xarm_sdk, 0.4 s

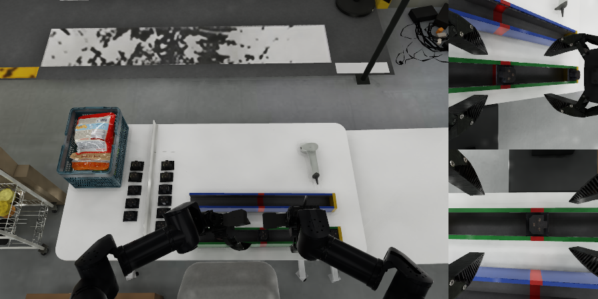R 352 -232 72, 0 1 -100, 100 -2 0, 94. L 358 -75 80, -2 -61 -79, -100 2 0, 71. Camera 70 6 1362, 45 0 -90, -4 -100 -1
right.set_servo_cartesian([352.5, -231.7, 71.9, -179.9, -0.6, 88.8])
right.set_gripper_position(850)
left.set_servo_cartesian([357.6, -75.4, 79.6, 179.9, -37.8, -91.3])
left.set_gripper_position(646)

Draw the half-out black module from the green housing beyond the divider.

right.set_servo_cartesian([351.3, -266.5, 60.8, -179.9, -0.4, 88.6])
right.set_gripper_position(848)
left.set_servo_cartesian([356.0, -109.9, 79.9, 179.9, -37.9, -91.4])
left.set_gripper_position(653)
